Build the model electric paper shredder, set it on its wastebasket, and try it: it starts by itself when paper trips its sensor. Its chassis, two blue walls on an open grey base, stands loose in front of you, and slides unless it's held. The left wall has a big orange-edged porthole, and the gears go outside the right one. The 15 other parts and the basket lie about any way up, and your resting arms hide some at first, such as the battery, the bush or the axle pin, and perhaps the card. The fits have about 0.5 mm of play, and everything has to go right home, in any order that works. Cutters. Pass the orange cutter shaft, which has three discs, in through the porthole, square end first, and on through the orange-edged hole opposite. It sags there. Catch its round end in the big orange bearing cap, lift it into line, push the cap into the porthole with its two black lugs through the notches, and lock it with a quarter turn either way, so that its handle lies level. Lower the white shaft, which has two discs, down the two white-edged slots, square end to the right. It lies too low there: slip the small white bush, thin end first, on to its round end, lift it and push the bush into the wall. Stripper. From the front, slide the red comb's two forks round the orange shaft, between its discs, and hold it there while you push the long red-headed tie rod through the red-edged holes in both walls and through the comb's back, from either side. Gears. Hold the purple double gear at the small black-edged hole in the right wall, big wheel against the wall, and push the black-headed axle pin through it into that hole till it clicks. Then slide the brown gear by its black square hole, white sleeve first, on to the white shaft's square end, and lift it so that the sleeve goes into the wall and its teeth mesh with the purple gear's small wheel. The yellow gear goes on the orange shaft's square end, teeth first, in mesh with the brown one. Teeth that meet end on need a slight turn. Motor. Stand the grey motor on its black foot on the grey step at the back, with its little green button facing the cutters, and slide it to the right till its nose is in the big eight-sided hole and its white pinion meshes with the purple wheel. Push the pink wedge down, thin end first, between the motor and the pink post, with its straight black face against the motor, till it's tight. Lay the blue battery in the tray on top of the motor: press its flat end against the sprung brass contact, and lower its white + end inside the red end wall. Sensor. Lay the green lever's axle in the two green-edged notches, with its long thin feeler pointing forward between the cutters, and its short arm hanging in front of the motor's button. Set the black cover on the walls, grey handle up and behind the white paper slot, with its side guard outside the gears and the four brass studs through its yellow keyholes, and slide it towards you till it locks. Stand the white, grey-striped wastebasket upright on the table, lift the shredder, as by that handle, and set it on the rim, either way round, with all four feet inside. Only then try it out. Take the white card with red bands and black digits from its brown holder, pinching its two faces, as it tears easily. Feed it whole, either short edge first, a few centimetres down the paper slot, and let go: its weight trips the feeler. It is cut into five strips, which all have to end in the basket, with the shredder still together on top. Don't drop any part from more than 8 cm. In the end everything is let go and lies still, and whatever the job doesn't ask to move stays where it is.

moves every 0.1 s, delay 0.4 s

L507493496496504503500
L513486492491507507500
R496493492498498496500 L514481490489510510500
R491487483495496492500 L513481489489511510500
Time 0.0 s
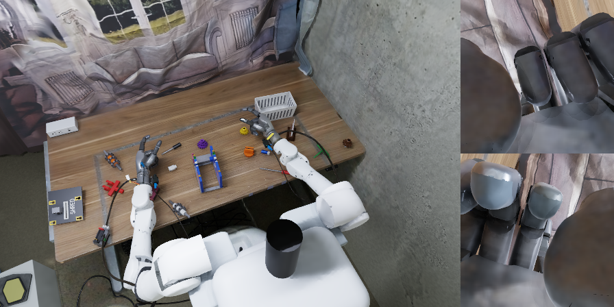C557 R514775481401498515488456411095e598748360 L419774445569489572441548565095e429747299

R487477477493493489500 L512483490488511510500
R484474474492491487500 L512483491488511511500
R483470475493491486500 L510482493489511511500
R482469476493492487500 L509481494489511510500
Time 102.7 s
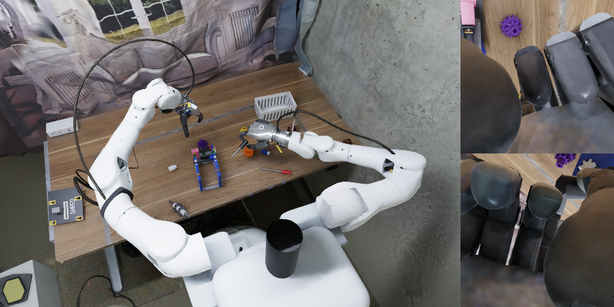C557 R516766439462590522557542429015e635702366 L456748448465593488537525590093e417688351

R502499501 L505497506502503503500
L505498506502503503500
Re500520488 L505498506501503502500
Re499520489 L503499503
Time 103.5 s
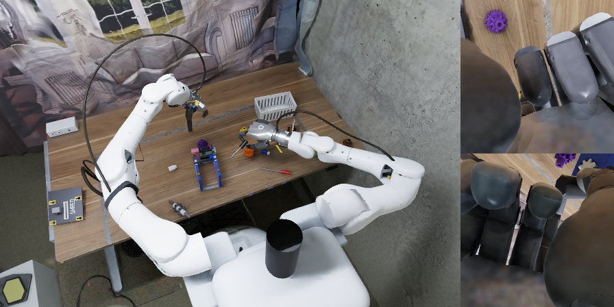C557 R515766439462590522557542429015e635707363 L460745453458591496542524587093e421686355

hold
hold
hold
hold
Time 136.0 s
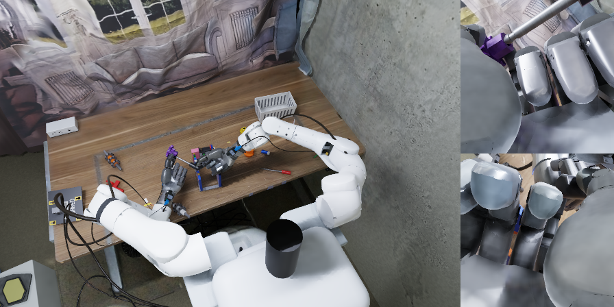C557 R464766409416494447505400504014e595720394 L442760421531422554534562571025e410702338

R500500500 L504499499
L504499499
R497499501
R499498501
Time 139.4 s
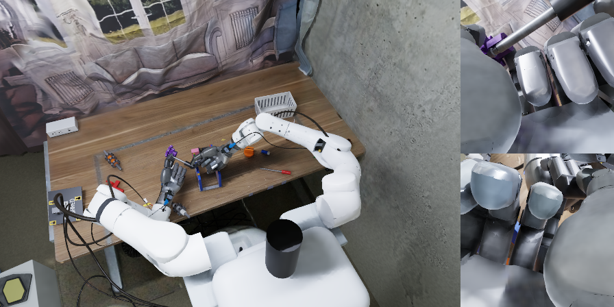C557 R460765411416495445503400505014e590719396 L441760421531422554533562571025e410702338

R500498501
R501497502
R501497502
R499497502
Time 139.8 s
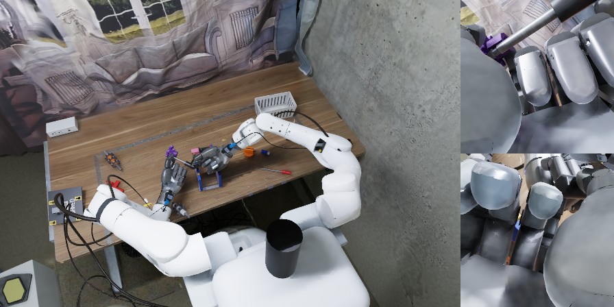C557 R460766410416495445503400505014e590719396 L442760420531422554534562571025e410702338

R496497503
R493497504
R494497504
R493496504
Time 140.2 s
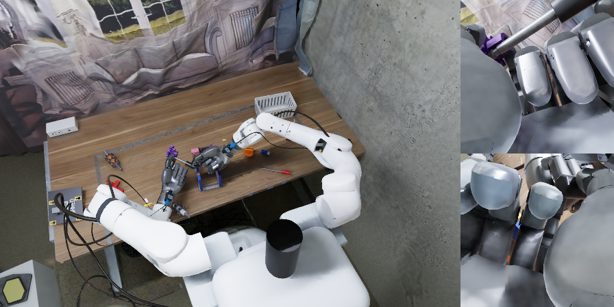C557 R461765411416495445503400505014e590719396 L442760420531422554534562571025e410702338

R491496505 L502500499
R500500500500500500490 L503500499
R500500500 L505499499
L505500499
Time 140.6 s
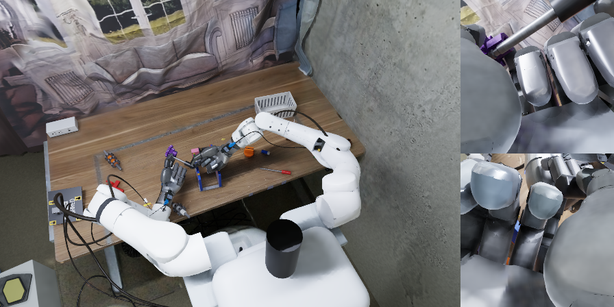C557 R460765411417495445502400506014e589719396 L441760421531422555533563571025e410701338

R497499501 L503500499
R499497500 L503500499
R501495500 L503500500
R501492502498497497490 L502500500
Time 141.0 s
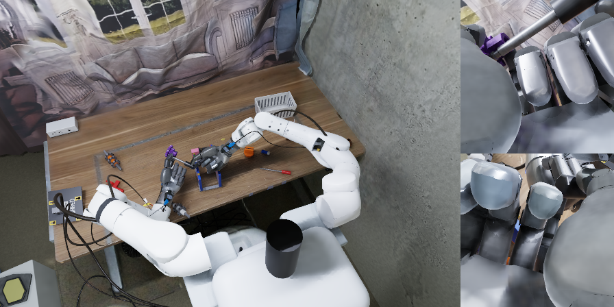C557 R460766411417495445502400506014e588719397 L441760421531422555533563571025e410702338

R500490505497494494490
R499488509497493492490
R501490509497493492490
R502491508497493492490
R502492508497494492490e469462515
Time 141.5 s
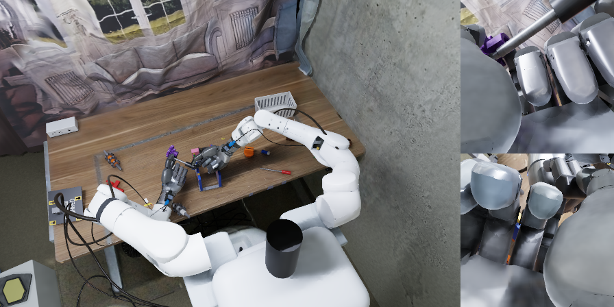C557 R460764411419497441497400509014e585716399 L442760420531422554534562570025e410702338

R501492508496494491490e466458513
R503493510497493490490
R501498506501498497490
R499502500503504504490
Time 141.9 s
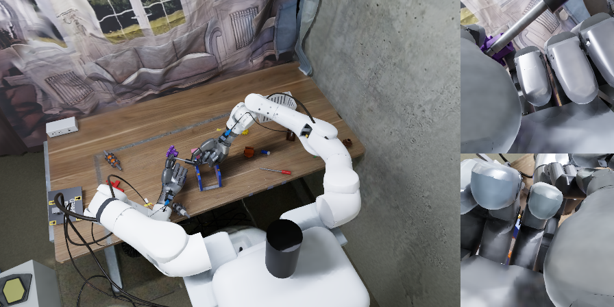C557 R461761412425502433486402514014e573706404 L442760420531422554534562570025e410702338

R500506496503507507490e536509499
R500504497502504504490e522501500
R500503499
hold
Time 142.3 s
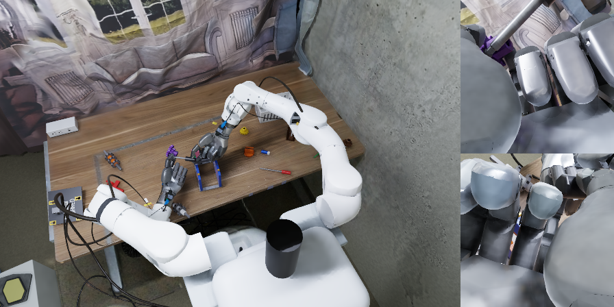C557 R461760414428505431481403514014e568698407 L442760421531422554534562571025e410702338

hold
hold
hold
hold
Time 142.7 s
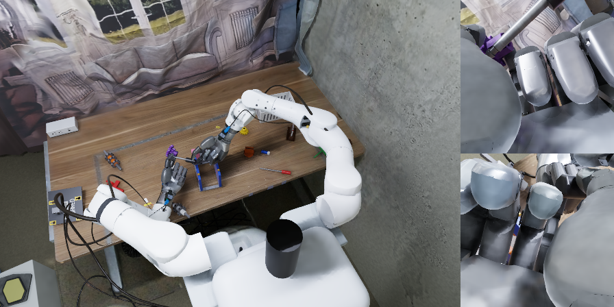C557 R461761413425503434485402513014e574699407 L442760421531422554534562571025e410702338

hold
Re499491502
R497500501e496488503
R495500502
R493499503
R492499504
R493500503
R493499503
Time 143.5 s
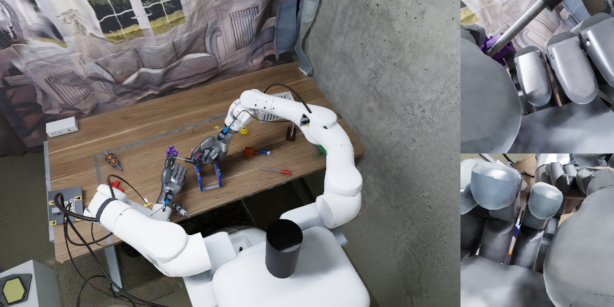C557 R460761413425504434484402512014e573697407 L442760421531422554533562571025e410702338

R493499504e491489502
R500500500 L503499500
R500500500500500500490 L503499500
L503499500
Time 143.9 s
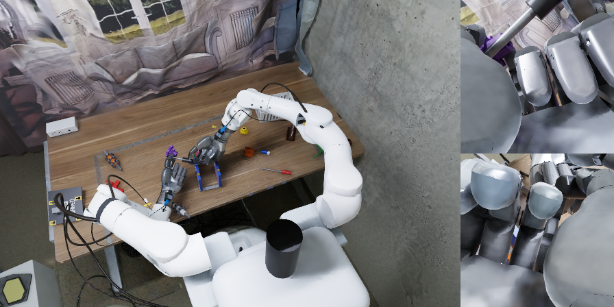C557 R458761414425504433484402513014e570696407 L441761421531422555533563571025e410702338

L502499500
R499499501
R499499501
R505499499
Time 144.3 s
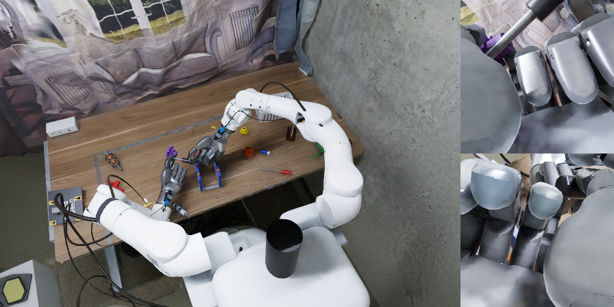C557 R458762414426504433483402513014e570695408 L441761421531422555533563571025e410702338

R511499496
R516500494
R518502492 L497500500
R512502493 L497500500
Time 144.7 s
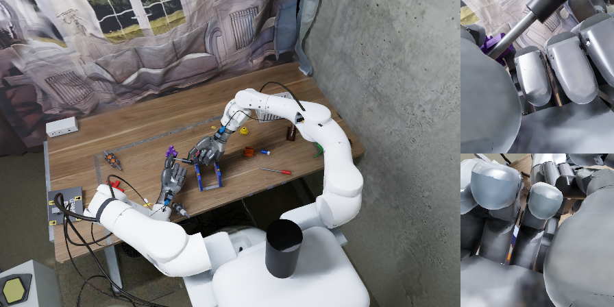C557 R458762413426504433484402513014e571694408 L442760420531422554534562571025e410702338

R510501494 L497500500
R511501494e511493500
R512502495e512492500
R509503496
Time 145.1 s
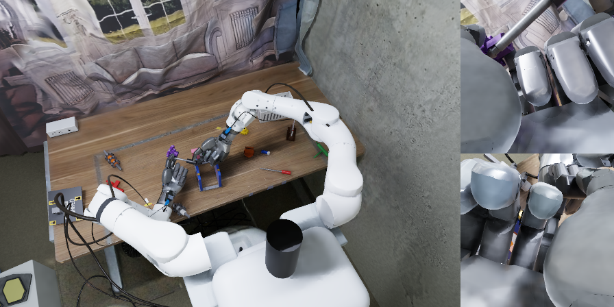C557 R464761412425503434484402513014e577694408 L442760420531422554534562570025e410702338

R507502495
R508501495
R509502496
R509503496
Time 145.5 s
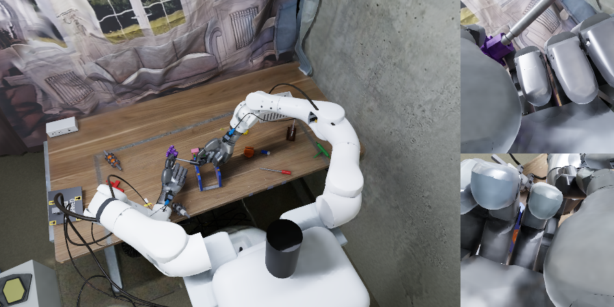C557 R467761411425503434484402513014e581693408 L442760420531422554534562571025e410702338

R508503496
R506503496
R504502497
R503502498
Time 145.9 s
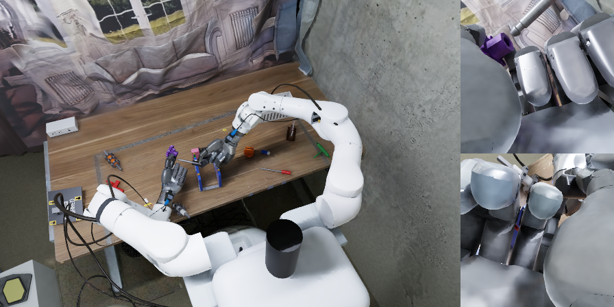C557 R469761410425503434485402513014e583692407 L442760420531422554534562571025e410702338

R502502498
R502502498
R502502498
R502502499
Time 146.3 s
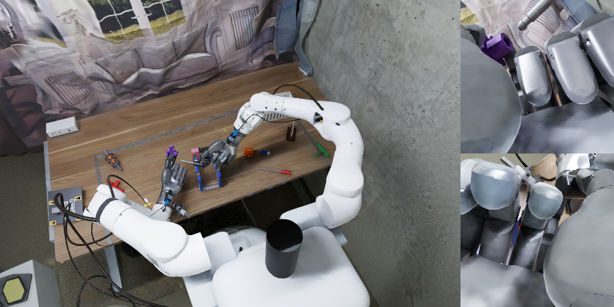C557 R470761409425503433485402513014e584692407 L442760420531422554534562571025e410702338

R501502499
hold
hold
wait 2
R498502500501503503490
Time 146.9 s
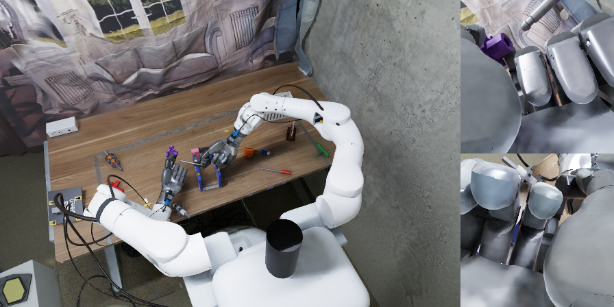C557 R470762409425503433484402513014e586693407 L442760420531422554534562571025e410702338

R496504500502506506490
R496505499502507508490
R495505498501507508490
R495505499501508508490
R495505499502508508490
R495505498502507508490
R495505497501507507490
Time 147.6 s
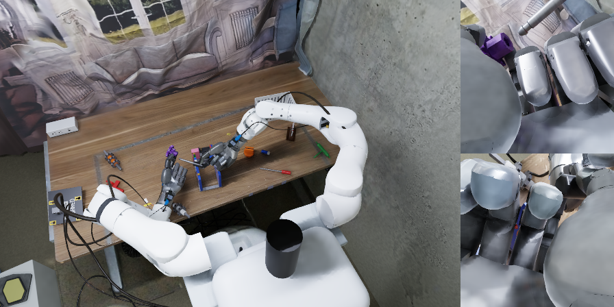C557 R469763410420498441494401511014e592697404 L442760420531422554534562571025e410702338

R497502498500504505490
hold
hold
hold
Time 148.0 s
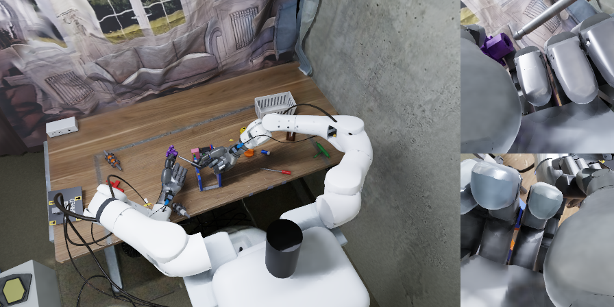C557 R467766410414490449506401509014e598701401 L442760420531422554534562571025e410702338

hold
R498500502501501502490
R496501504501502505490
R496501504501502503490
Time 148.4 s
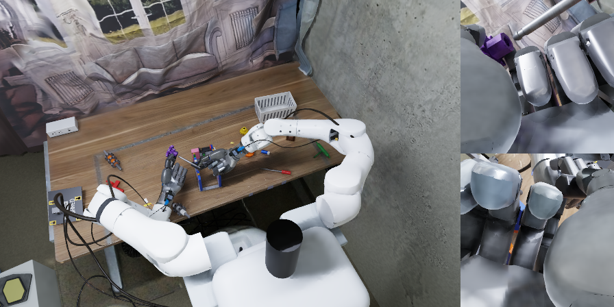C557 R467766410414489450508401509014e599703400 L442760420531422554534562571025e410702338

R500500500500500500490
R500500500
hold
hold
hold
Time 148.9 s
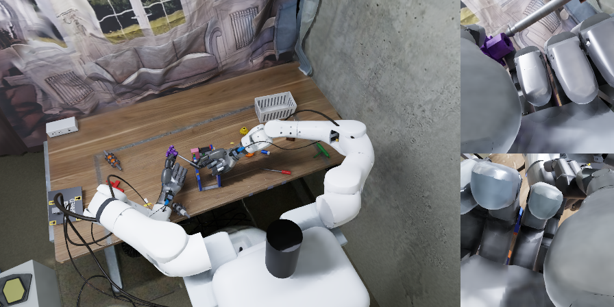C557 R466765410414487451511401508014e600704399 L442760420531422554534562571025e410702338

hold
R501497500 L500496500
R501493500 L500492500
R501491501 L501489500
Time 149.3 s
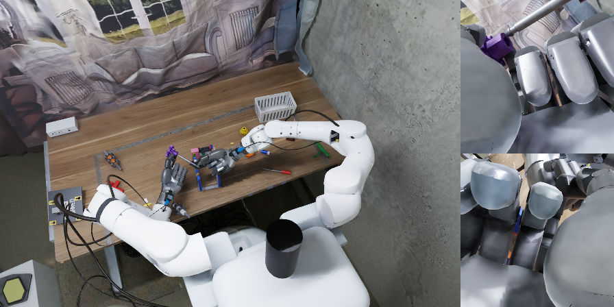C557 R466765410414486451511401508014e600704399 L442760420531422554534562571025e410701338

R501490501 L501489500
R501491501 L500489500
R501491501 L500489500
R501494501 L501493500
R500497500 L501496500
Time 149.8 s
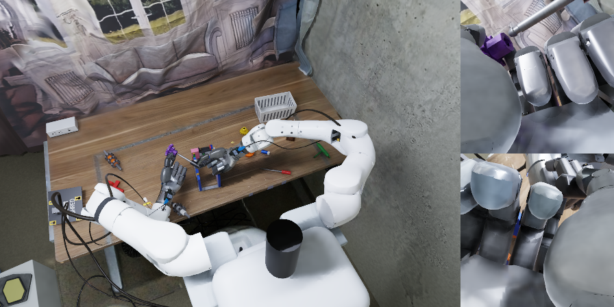C557 R466762410414486451511401508014e601703399 L442757420531422554534562571025e409699338

hold
hold
hold
hold
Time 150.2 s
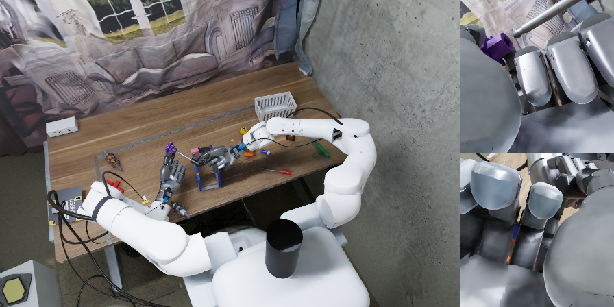C557 R467760410414486451512401508014e602702399 L442754420531422554533562571025e408696338

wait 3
R497500501500501500490
R494499501
R495499501
R495499502
R494499504
R494498503
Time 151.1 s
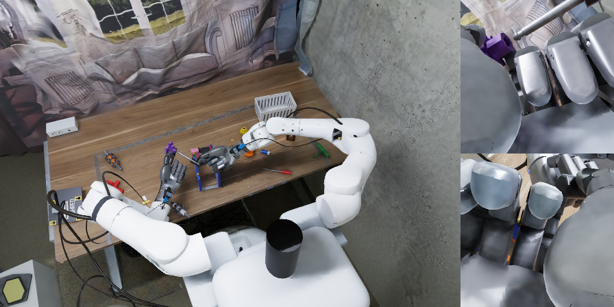C557 R466760410414487452511401508014e601702400 L442754420531422554534562571025e408696338

R495499503
R494498504
R495499503
R494499503
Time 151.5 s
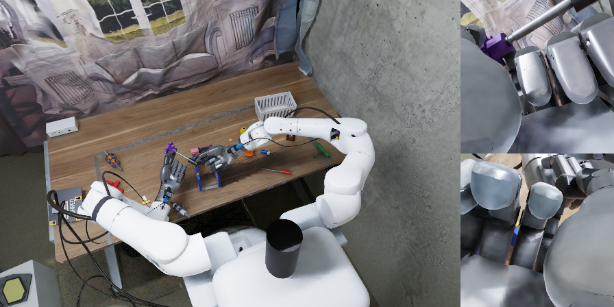C557 R464760411413486452511401508014e599702400 L442754420531422554534562571025e408696338

R494499503
R495498503
R495499503
R493498503
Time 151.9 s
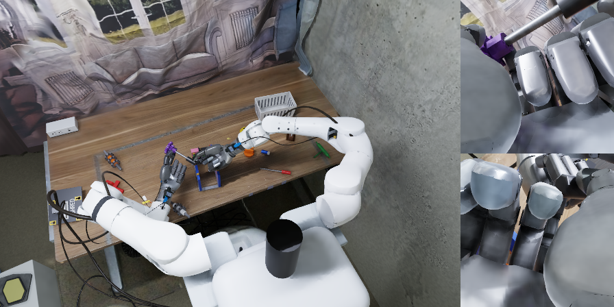C557 R462759412413486452511401508014e598702401 L442754420531422554534562571025e408696338

R494498503
R494498504
R500500500 L503499500
R500500500500500500490 L504499500
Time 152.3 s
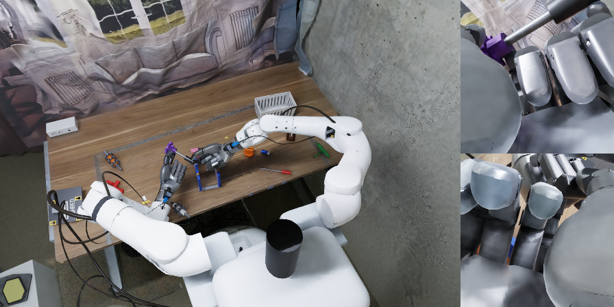C557 R460759413414487452511401508014e596702402 L441754420531422555533563571025e408696338

L503499500
L502499500
L502499500
L502499500
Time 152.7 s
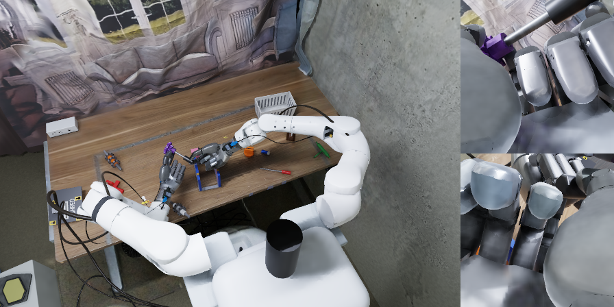C557 R460759413414487452511401508014e595702402 L441754420531422555533563571025e408696338

L502499500
R501499499500501501490
R504498498501502502490
R501498500
R498498501
R495498503 L498501501
